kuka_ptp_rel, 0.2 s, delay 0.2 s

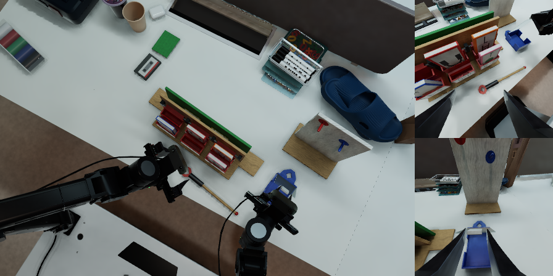R joints 21 79 30 28 29 11, 391 -244 125, 92 -16 -35, -17 -99 0, 35. L joints -41 79 56 -20 -4 -1, 309 54 142, 57 -42 -71, -60 -80 0, 84. Camera 248 -73 1126, 17 10 -98, 48 -87 0

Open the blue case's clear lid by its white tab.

R: PTP_REL {A1 -0.05, A2 1.07, A3 -0.53, A4 2.82, A5 -0.08, A6 -0.24}
R: GRIP(35.5)
L: GRIP(85.4)
